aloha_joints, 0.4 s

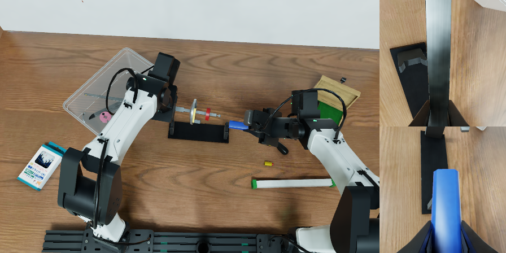R joints 4 90 54 -29 -42 -76, 332 -118 146, 29 69 -66, 95 -13 29, 23. L joints -19 100 81 -52 0 -99, 379 125 164, 33 -10 -94, 93 -14 34, 14. Camera -23 57 933, 41 0 -91, 4 -100 2
[-0.336, 1.749, 1.419, -0.901, -0.005, -1.734, 0.15, 0.066, 1.563, 0.946, -0.504, -0.741, -1.327, 0.24]

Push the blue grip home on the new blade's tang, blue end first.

[-0.336, 1.749, 1.419, -0.901, -0.005, -1.734, 0.00, 0.101, 1.543, 0.977, -0.459, -0.753, -1.282, 0.10]
